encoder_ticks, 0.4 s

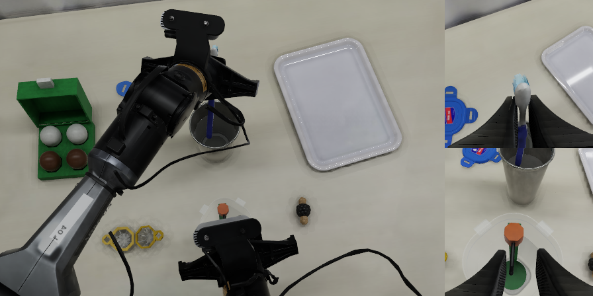R joints 80 94 -58 -54 62 103, 202 -11 176, 71 4 -71, 8 -100 3, 24. L joints -38 110 -102 7 45 -20, 435 -13 249, 56 -31 -77, -39 -92 8, 9. Camera 90 17 914, 31 -4 -95, -13 -99 0
2957,3119,1385,1438,2759,3221,24,1616,3302,884,2131,2565,1824,9

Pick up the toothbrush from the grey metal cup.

2975,3092,1369,1456,2777,3214,24,1631,3333,678,2036,2749,1800,2
